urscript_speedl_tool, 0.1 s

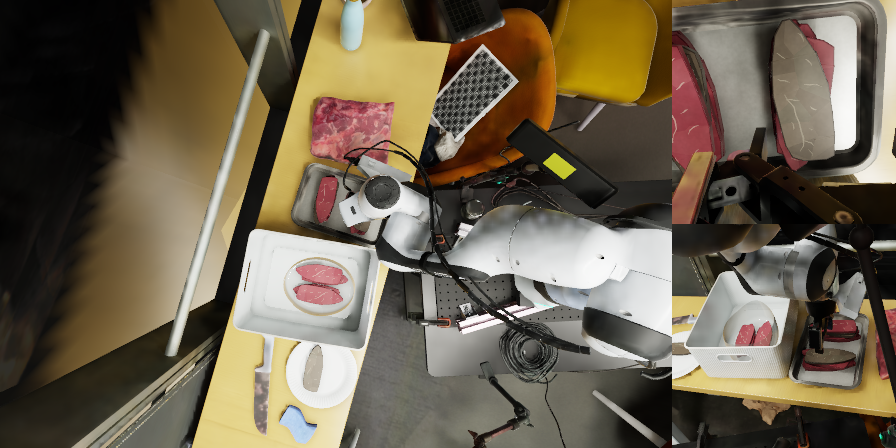R 94 1050 78, 2 100 -2, 92 -2 -38, 89. Camera 1175, 0 100 3, 100 0 0

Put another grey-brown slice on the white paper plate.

speedl(in_tool([-0.003, -0.001, 0.108, 0.00, 0.02, -0.26]), a=5)
rq_move(0)
